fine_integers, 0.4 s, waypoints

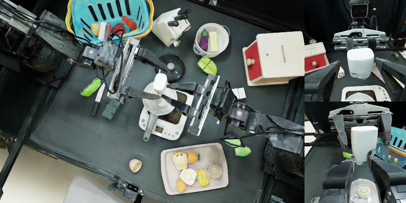R -4 10 225, 0 100 -9, 100 0 0, 20. L 5 34 247, 4 -100 0, -100 -4 0, 60. Camera -108 14 706, 14 5 -99, 37 -93 1
-390,1044,22535,-12751,-12780,-11587,2005,549,3373,24703,12398,-11885,12399,6033

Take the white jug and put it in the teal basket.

-389,1039,22562,-12745,-12769,-11593,0,332,3123,25446,12197,-11833,12470,5669
